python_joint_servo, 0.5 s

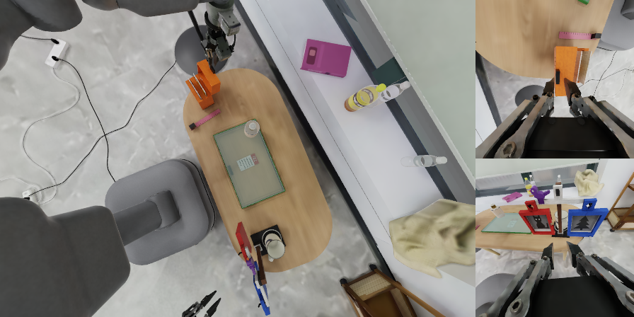R joints -147 45 40 116 33 25 9, 167 -343 213, 81 15 -57, 19 -98 0, 29. L joints 0 -44 40 -43 9 3 88, 473 485 189, -25 -6 -97, -95 -17 26, 20. Camera 411 54 841, 2 6 -100, 93 -37 0
right.servo_j([-2.562, 0.786, 0.700, 2.032, 0.571, 0.440, 0.151])
right.gripper.move(0.029)
left.servo_j([-0.007, -0.776, 0.707, -0.757, 0.154, 0.050, 1.528])
left.gripper.move(0.020)

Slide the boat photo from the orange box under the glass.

right.gripper.move(0.030)
left.servo_j([-0.043, -0.579, 0.895, -1.079, 0.008, 0.189, 1.474])
